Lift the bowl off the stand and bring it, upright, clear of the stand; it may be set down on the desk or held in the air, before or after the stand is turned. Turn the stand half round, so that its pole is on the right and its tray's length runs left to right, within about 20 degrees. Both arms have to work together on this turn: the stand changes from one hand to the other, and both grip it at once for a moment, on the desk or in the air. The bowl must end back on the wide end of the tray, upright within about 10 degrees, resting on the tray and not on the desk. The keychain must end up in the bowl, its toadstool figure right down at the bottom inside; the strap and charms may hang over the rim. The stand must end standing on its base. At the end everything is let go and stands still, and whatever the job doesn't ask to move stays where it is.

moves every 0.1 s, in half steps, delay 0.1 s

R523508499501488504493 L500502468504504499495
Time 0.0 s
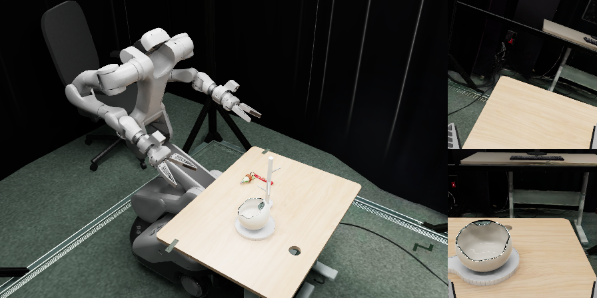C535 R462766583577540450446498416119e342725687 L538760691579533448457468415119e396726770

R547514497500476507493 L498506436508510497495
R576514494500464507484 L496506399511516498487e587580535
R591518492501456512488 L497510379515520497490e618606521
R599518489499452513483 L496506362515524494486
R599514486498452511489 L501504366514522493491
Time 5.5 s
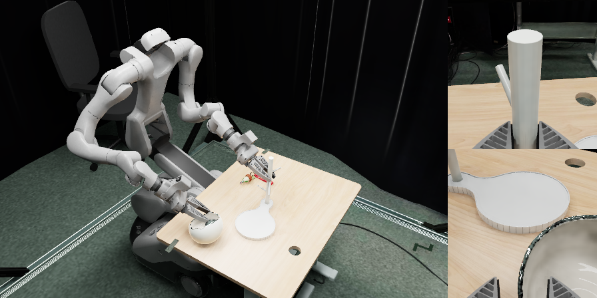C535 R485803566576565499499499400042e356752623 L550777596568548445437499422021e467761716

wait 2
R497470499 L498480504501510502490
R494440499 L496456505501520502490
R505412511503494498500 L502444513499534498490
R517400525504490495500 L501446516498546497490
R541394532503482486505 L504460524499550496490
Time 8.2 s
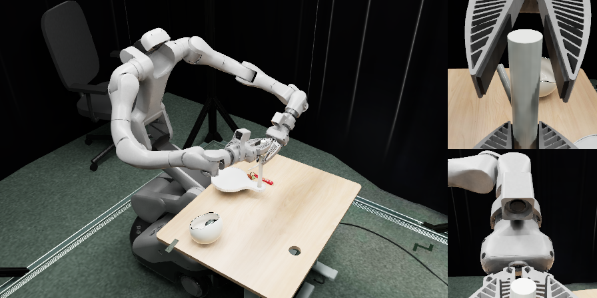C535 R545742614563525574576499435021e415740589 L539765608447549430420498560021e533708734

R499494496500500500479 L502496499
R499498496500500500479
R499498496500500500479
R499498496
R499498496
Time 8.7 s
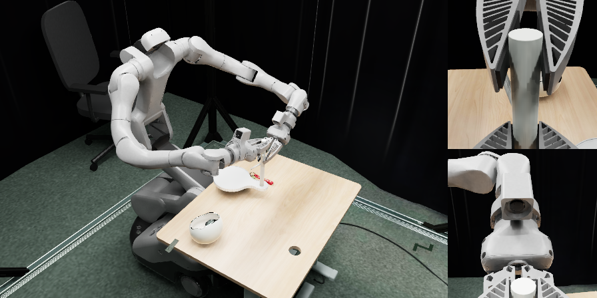C535 R545742614563525574576499435021e415740589 L540764608448549430420499560021e533707734

hold
hold
hold
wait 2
L500498500500500500534
L500498500500500500534
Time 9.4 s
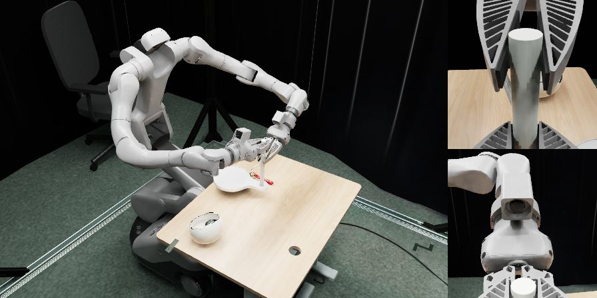C535 R545742614563525574576499435021e415740589 L540764608448549430420499559026e533707734

L500500500500500500527
R499496503 L500502500500500500505
hold
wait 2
R494498492500512500490 L518486524502492499500
R489500483500526500490 L536470546503486498500
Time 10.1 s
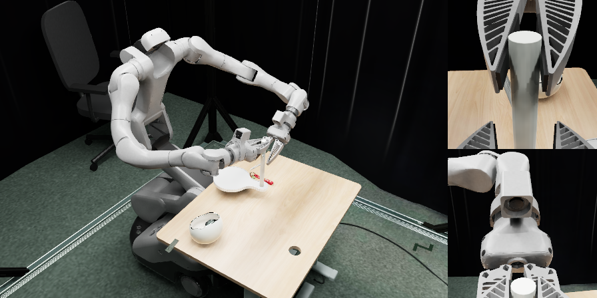C535 R546740612566525571574497432021e411741589 L541762609449549429419500558052e533705738

R483514478502538503490 L558456574508476497500
R482522474502544503490 L569448591508470497500
R485524471502546503490 L559462583508474497500e482450592
R488524472503548505490 L545478566508482497500e485454563
R491522472502548503490 L527486537504490499500
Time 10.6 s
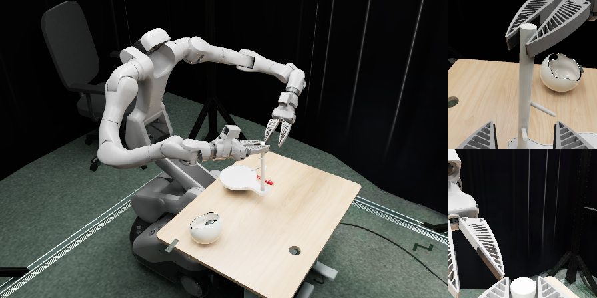C535 R544739600589525538539497408021e394749596 L554751626465553423409500541052e530699756

R493518476504546502490 L512494514
R495512472504546502490
R497508471503548501490
R498504468502548499490
R499504470503548501490 Le503484501
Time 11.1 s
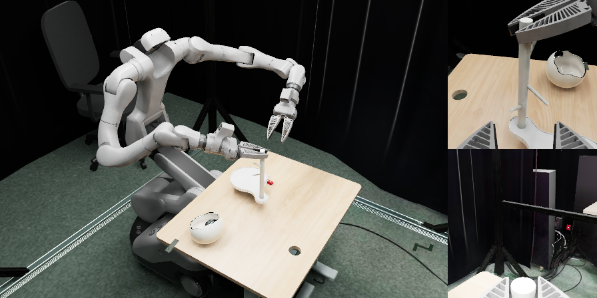C535 R543742589597525495496497400021e391758614 L555750628466553422408499539052e530696759

R499502467504548499490 Le503482501
R501496466503548498490 L506492498
R499498462501548497490
R500498461501548497490 L497504499
R501516458503550498490
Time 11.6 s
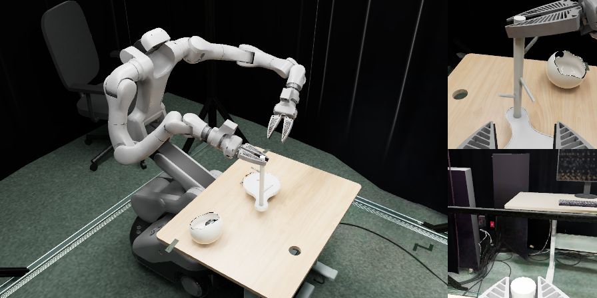C535 R541744577585526453453497412021e401763635 L555750628466553422408499539052e530694759

R501530458502550496490
R500548471502540496490
R498558479502530499490 Le503484501
R499544491502516499490 Le503482501
R501528502e500494539 L507490500
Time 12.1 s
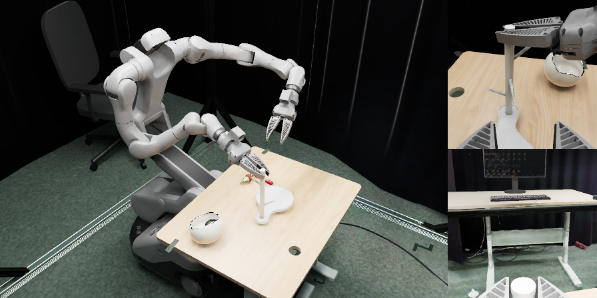C535 R541754570566525430427499431021e409762649 L556750628466553422408499539052e530693759

R499512503e498496533
R499514506 L498504501
R499510506
R499508503
R499508503
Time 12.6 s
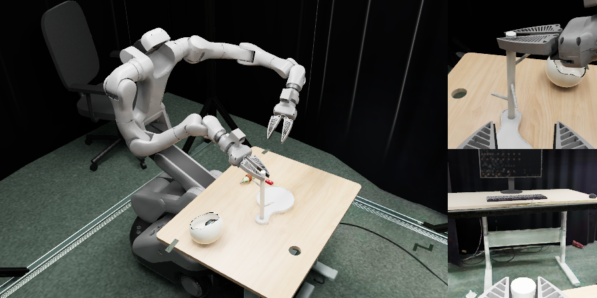C535 R541755570566524429427499432021e409762653 L555750628466553422408499539052e530692759

R499508503
R499508503
R499508503
R499508503501500502534
R499508503501500502534
R499508503501500502528
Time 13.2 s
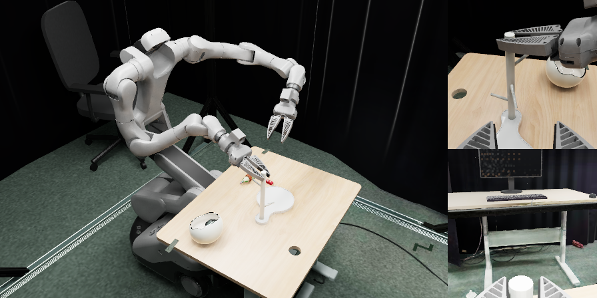C535 R541755570566525429427499431049e409762653 L555750628466553422408499539052e530692759

R499502503500500500505
hold
hold
hold
R485488517500486500500
R470476535500472500500
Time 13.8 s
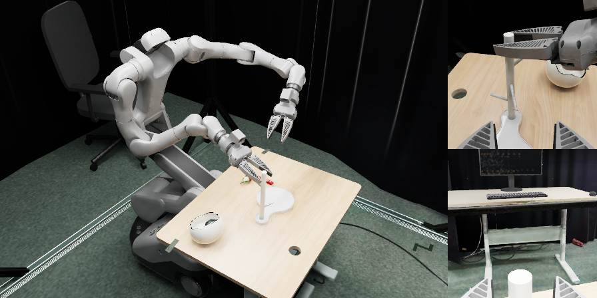C535 R540755572569525432430500429053e404762651 L555750628466553422408499539052e530692759

R433482536499462506500
R408490536499452513500
R386518510497456521500
R377540489496462527500
R376554485499464530495
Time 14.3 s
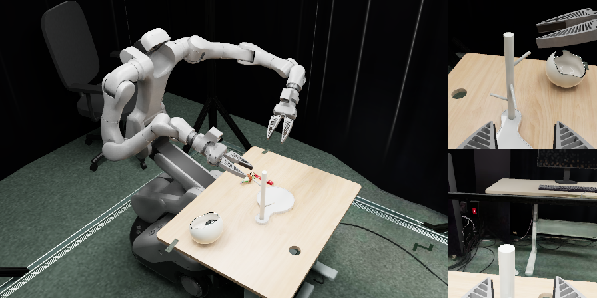C535 R518755574585534460460494409053e379762637 L555750628466553422408499539052e530692759

R376556485499464530495
R376558485499464530500
R378558484500464532500
R379564483500464532500
R379566483499462530500
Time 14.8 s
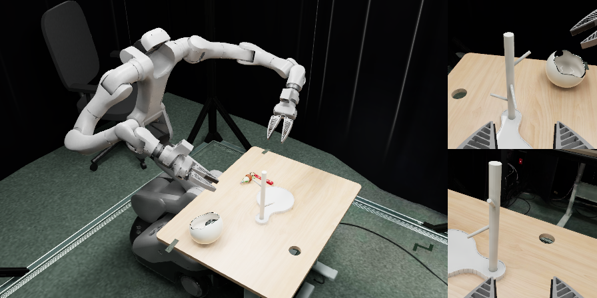C535 R487766567582555487493487401048e352747619 L555750628466553422408499539052e530692759

R407588488499454523495
R437606497498448516495
R468588495498458508500
R489562495499470503500
R503526493499484498500
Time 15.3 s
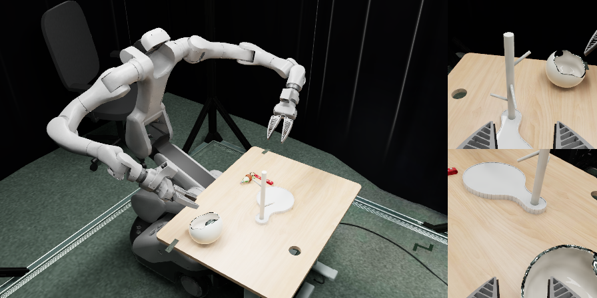C535 R473788567574565516531488406043e342734610 L555750628466553422408499539052e530692759

R506500491
R506494498
R503496501
R503496501
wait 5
R521526503498510501500
R544552504498520501500
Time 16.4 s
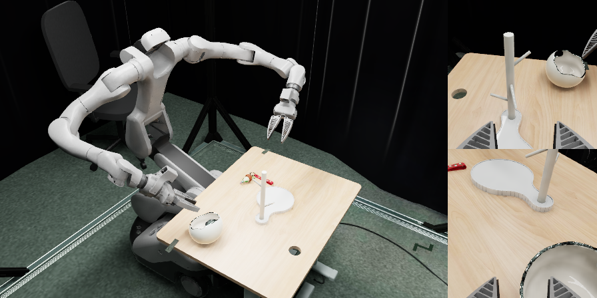C535 R476792567575565513529486405043e344735609 L555750628466553422408499539052e530692759

R540562499500516500500
R532560493502508499500
R520546487
R514530485
R507514488499502498460
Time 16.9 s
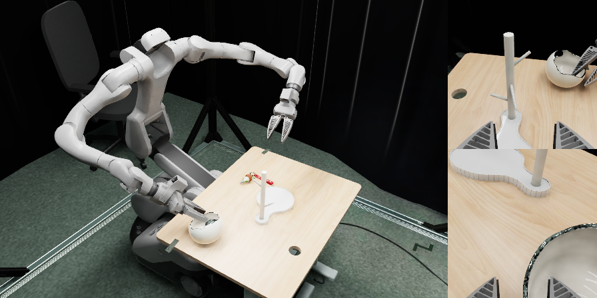C535 R482804567575565510524487404043e347739610 L555750628466553422408499539052e530692759

R502502492499502498460
R501500494500502500478
R499502496500502500492
R499502496500502500492
R499502496500502500492
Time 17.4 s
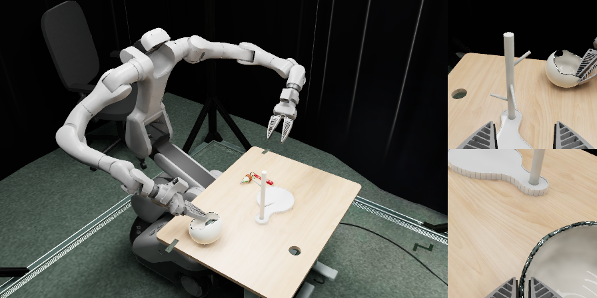C535 R483805566576564510524487404009e348740610 L555750628466553422408499539052e530692759

hold
hold
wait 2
R499470503 L494512506502504496500
R502438506 L489524512506510494500
R536446553 L487528516507512493500
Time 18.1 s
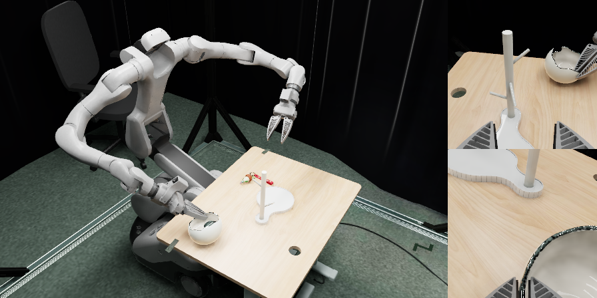C535 R483798565576564508522486403009e349740610 L554753630465555424409500542052e531692758

R566470598501494502492 L490526514507512493500
R582478611500492500492 L489536519509514492500
R589478599498494497492 L486542522510516490500
R590480601498494497492 L482544524512518489506
R593478599498494497492 L482544524512520489506e510486479
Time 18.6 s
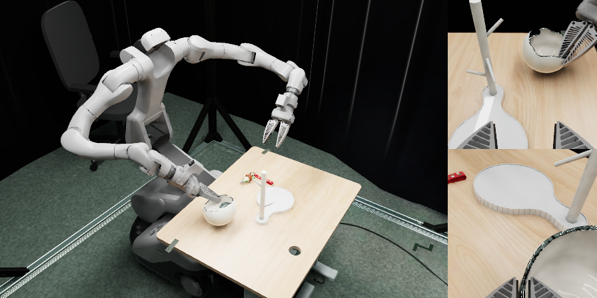C535 R500798592574566512526488404009e357745608 L551762635460565435416502554055e532692755

R595474597498496494492 L484544523510518490505e509484477
R596472595498496494492 L492532520509518489500
R596472595497496495492 L487538521511518488500
R599470592497496495492 L483544521512518489500
R614470575498494494492 L481544525512520489500
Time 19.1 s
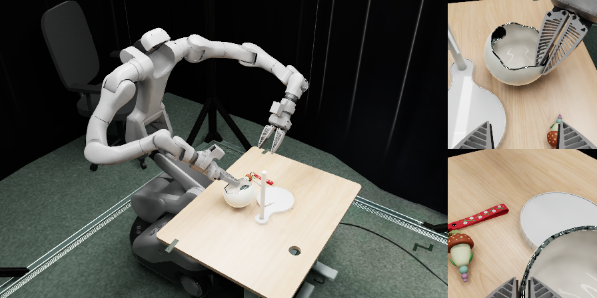C535 R521798620573566515531488406009e378754608 L546774642457575449426503567059e534690751

R626472557498494494492 L482544524510520490500e509486477
R636472505498494494492 L484544523510520490505e508484476
R641472470499492496492 L492530517508518487505
R611498456498494494492 L490528514508514490500
R576524470498496494492 L487526513508512494500
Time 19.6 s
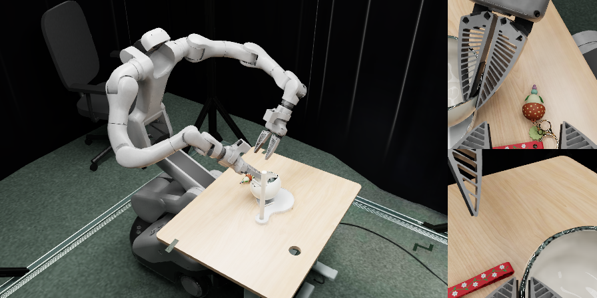C535 R550797623573565520536487408009e404756608 L543785648457582463437502578063e535689746

R536530485 L489524512507512496500e507482481
R515514494 L491524511506510494500e505478482
R501508502 L504500499501504494500
R497506502 L502494496
R497504502
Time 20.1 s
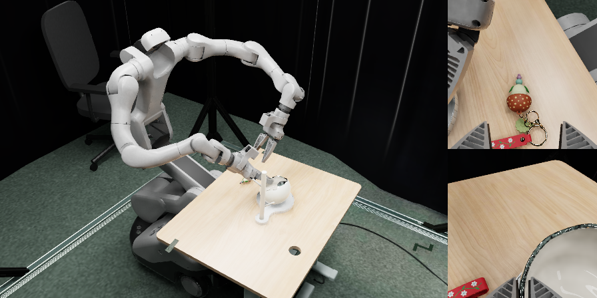C535 R555801621574564520537486408009e408755607 L541789650457585469442500582063e536687743

R497504502
R497504502
R497504502
R498504504
R498504504
R498504501
R498504501501500502535
R497504502501500502535
R499500503500500500526
R501498502500500500505
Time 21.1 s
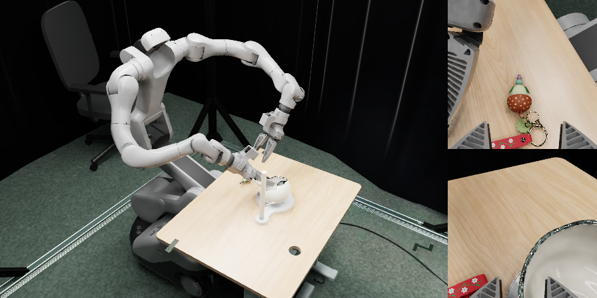C535 R554802621574565520537487408042e408755607 L541789650457585470442500582063e536687743

hold
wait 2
R491468501 L490518492
R482438502 L480536482
R462414487 L470548477
R444406478501502502500 L468554474
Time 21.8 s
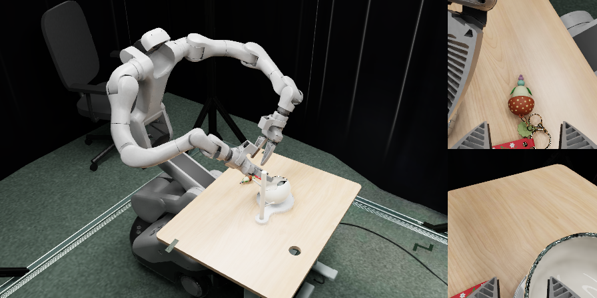C535 R551791621574564520537487408042e406754605 L538795647458585470442500582063e536689741

R415432461505506504500 L464560471e501514470
R398458449506508506500 L460566469500498500500e502516467
R388478445507508507500 L473542470
R389480447508508509500 L477530480
R388482448508508509500 L482528488
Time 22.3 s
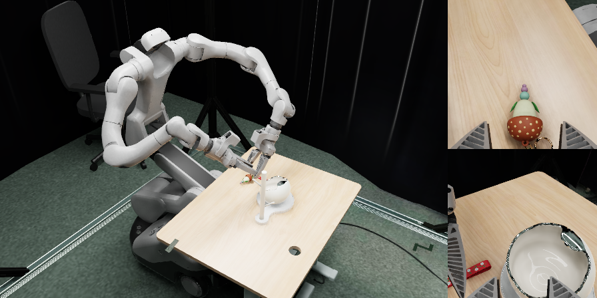C535 R528775607573565519530494405042e393751599 L531808641458585469442501581063e536693735

R389480447508506509500e413470475 L487526492
R408490461506504508500e425466476 L488522493
R432494467503504508500 L491518494
R465498488 L496510498498500501494e500496490
R487506499 L499504498498500501494e502492492
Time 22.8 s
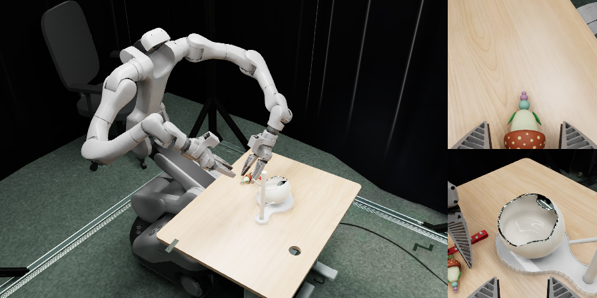C535 R509770597571568519526499403042e380746595 L528814640457585470442499581061e536696732

R495504503 L503492491497500499488
R497502502 L500494493498500501488
L498496497498500501488
L498496497498500501488
L499498498500500500488
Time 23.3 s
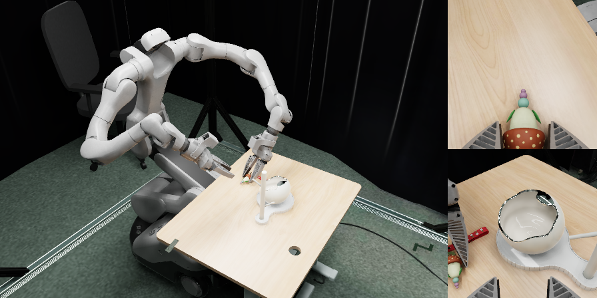C535 R509771598571568519526500403042e379746595 L528813639458585469442500581037e536695732

L499498498500500500488
L499500498500500500488
L498500501500500500494
L498500501500500500494
L500500500500498500494
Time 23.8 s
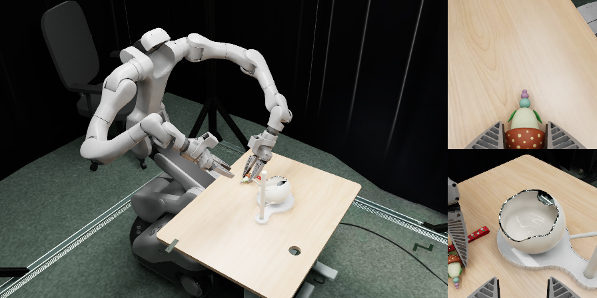C535 R509771598571568519526500404042e379746595 L528813639457585469442501581036e536695732

L502502499500498500504
L501502502
hold
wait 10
L504476495500488500500
L506454491500474500500
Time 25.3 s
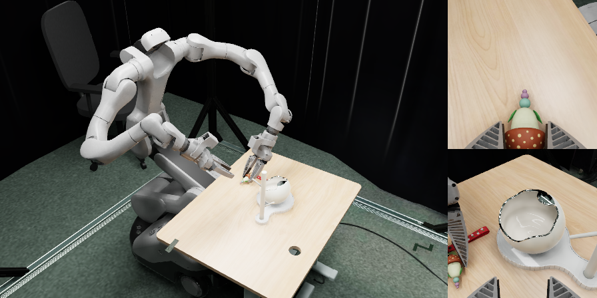C535 R509771598571568519526500404042e379746595 L528812639458585468439500579036e536693735

L515426487500460500500
L520410487500452500500
L525410483501448497500
L525418480501448497500
L530436473502450499500
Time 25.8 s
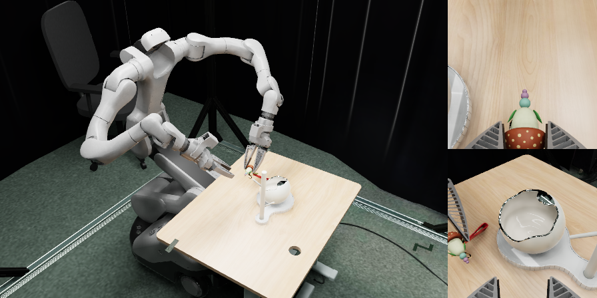C535 R509771598571568519526500404042e379746595 L531792634475585453411500546037e535686746

L532450466502450499500e498502508
L536464456502450499500e502518489
L525488459504452502500
L530496448503452501500
L538498438502450499500
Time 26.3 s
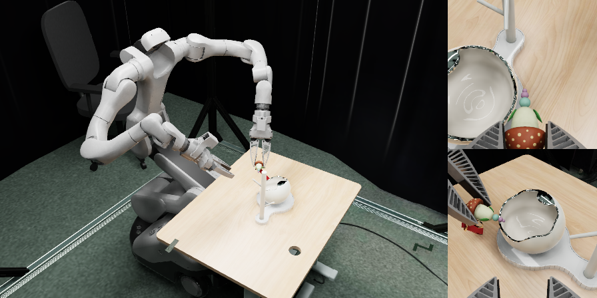C535 R509771598571568519526500404042e379746595 L542782622500585447400501500037e535687744

L537502434501450502500
L539502430501450502500
L528534445498462501500
L515562458497472499500
L518580473498466501500
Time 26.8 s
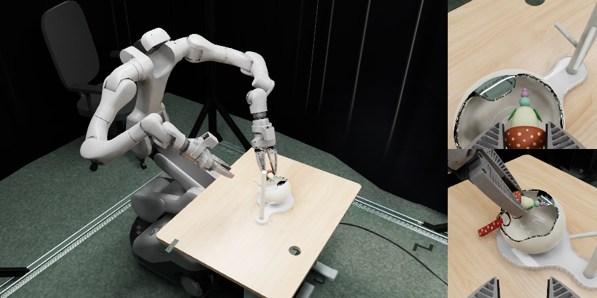C535 R509771598571568519526500404042e379746595 L551788610521585452407502463036e535697730

L524578474498460501500
L515570483499470503500
L503560486498482504500
L503542493498492501500
L501530497
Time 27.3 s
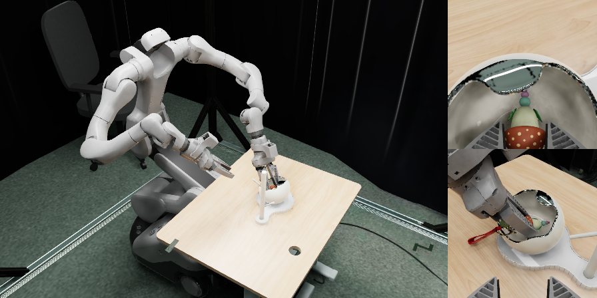C535 R509771598571568519526500404042e379746595 L554805607530585457417501444036e533707723

L502512496
L502502496
L504498495
L504498495
L504498495
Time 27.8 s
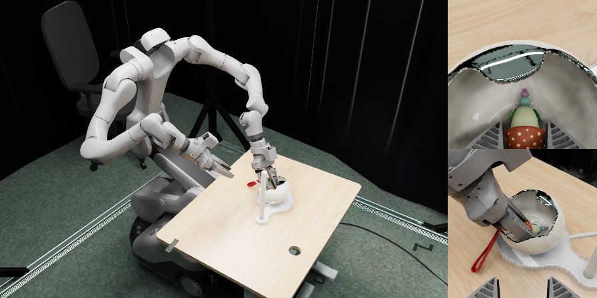C535 R509771598571568519526500404042e379746595 L554806607530585457417501444036e532708722

L504498495
hold
hold
hold
hold
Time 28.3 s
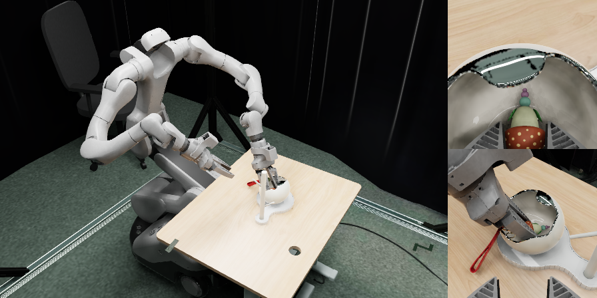C535 R509771598571568519526500404042e379746595 L554806606530585457418500443036e532708722

hold
hold
L500500500500500500514
L500500500500500500513
L500500500500500500508
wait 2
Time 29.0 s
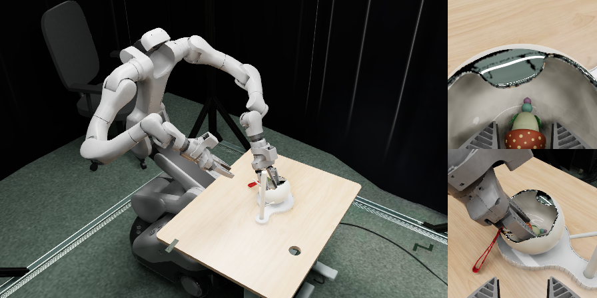C535 R509771598571568519526500404042e379746595 L554806606530585457418500443048e532708723

hold
L494482506
L491462511
L486438515
L483428518
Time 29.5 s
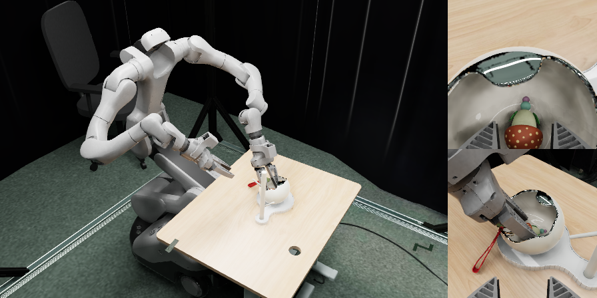C535 R509771598571568519526500404042e379746595 L552800608530585457418500443048e533705725

L481418525499500498500
L479414529498500497500
L479408536494502494500e516412549
L484394540490500492500
L497400531490498492500
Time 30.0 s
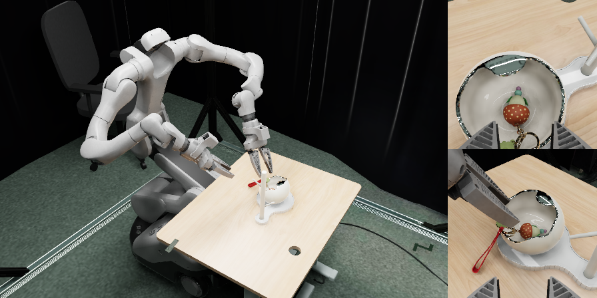C535 R509771598571568519526500404042e379746595 L544781617531584455417500444048e536694733

L499422523491498494500
L501458512
L502482503e499478506
L499496503e500488500
L499492498
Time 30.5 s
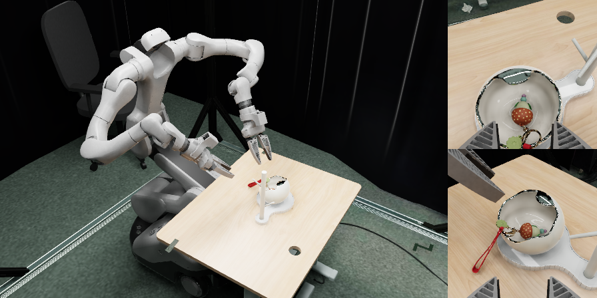C535 R509771598571568519526500404042e379746595 L545772620534581452418500443048e536683740

L497496499
L497496499
hold
hold
hold
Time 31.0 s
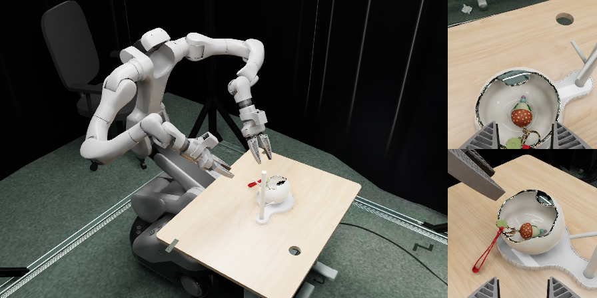C535 R509771598571568519526500404042e379746595 L544771619533581452418500443048e536682740

hold
hold
hold
hold
hold
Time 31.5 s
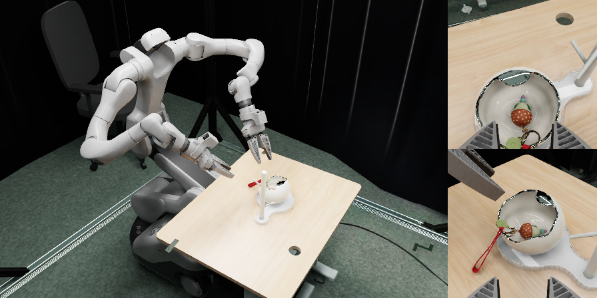C535 R509771598571568519526500404042e379746595 L544771619533581452418500443048e536682740

hold
hold
hold
hold
hold
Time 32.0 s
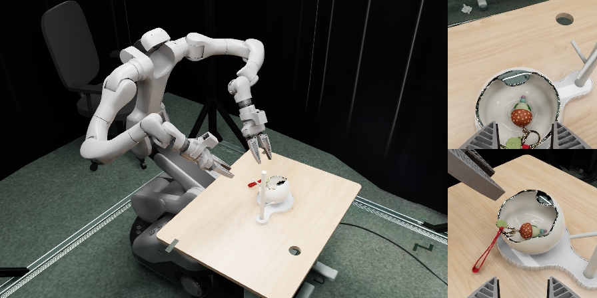C535 R509771598571568519526500404042e379746595 L544771619533581452418500443048e536682740

done
